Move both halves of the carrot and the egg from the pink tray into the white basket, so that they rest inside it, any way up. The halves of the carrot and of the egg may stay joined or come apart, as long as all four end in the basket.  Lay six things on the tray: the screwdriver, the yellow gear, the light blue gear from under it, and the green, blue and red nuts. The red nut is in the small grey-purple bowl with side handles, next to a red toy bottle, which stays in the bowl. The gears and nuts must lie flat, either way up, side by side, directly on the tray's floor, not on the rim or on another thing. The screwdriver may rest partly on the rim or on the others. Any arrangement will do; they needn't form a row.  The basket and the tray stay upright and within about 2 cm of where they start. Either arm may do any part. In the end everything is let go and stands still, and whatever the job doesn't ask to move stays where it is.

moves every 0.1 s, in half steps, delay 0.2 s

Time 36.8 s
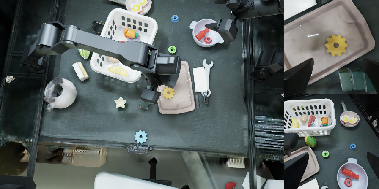C578 R555656347435571527538500592086 L522706301537592485462500408072

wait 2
L492504469500512500500
L465518399502544500500
L426534323504580501500
L392544287502600500500
L383538310500594500500
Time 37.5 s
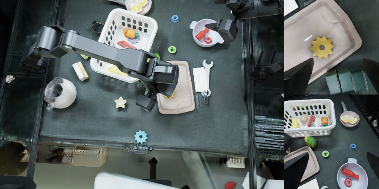C578 R555656347435571527538500592086 L515709283531592476438501422072

L411528378500564500500
L462512453500528498500
L495502493
L504500502
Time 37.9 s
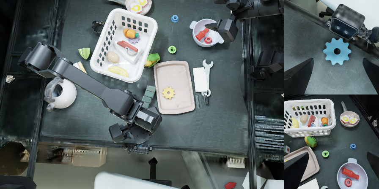C578 R555656347435571527538500592086 L497715255516592463408500460072

hold
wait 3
L502510496
L505520491
L505528489
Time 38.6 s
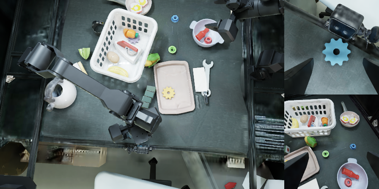C578 R555656347435571527538500592086 L498715256517592463409500459072

L505526491
L505522493
L505520493
L503518492
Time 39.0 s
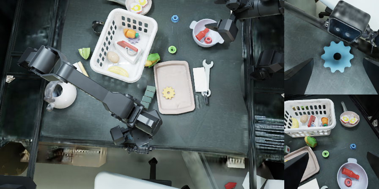C578 R555656347435571527538500592086 L499720254517592463409500459072

L501514494
L501508496
L500508498
L500504498500498500468
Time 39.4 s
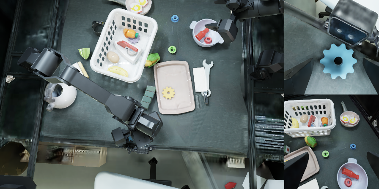C578 R555656347435571527538500592086 L500722253517592463409500459072

L500502500500498500468
L500502500500500500482
L500500502500500500493
L500500500500500500493
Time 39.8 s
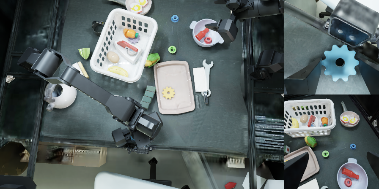C578 R555656347435571527538500592086 L500723253517591463409500458048

L498502500500500502493
L498496502
L499492506
L499480510
L498470516
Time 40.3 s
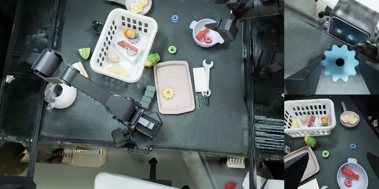C578 R555656347435571527538500592086 L499723253516592464409500458048

L500460528
L502454534
L503452543
L506454549
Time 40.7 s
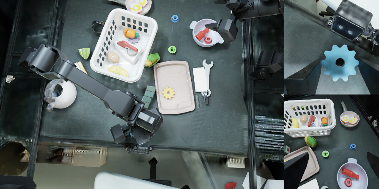C578 R555656347435571527538500592086 L499715258516592463409499458048

L508458549
L507462543502500498490
L505480523
L501492506
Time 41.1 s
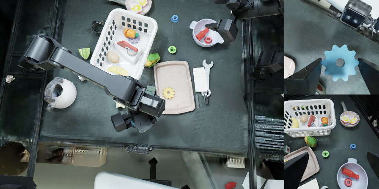C578 R555656347435571527538500592086 L501707268517592464409500458048

hold
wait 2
L521502523498488500490
L567510587500460502490
L614518664500426502490
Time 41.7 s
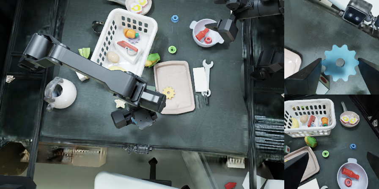C578 R555656347435571527538500592086 L502706269517592464410500457048

L627522718498408500490
L603520717498412498490
L561516653498440498490
L524506564500474500490
